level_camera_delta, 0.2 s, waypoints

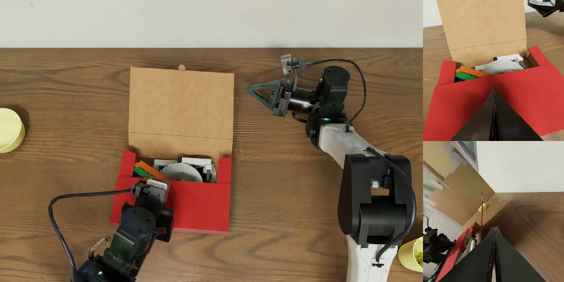R 99 705 411, -96 6 27, 23 67 70, 0. L -109 727 157, 22 60 77, 96 0 -27, 0. Camera 818, 0 93 37, 100 0 0

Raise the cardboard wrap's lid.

R496499518496498505500 L501509501499498501500
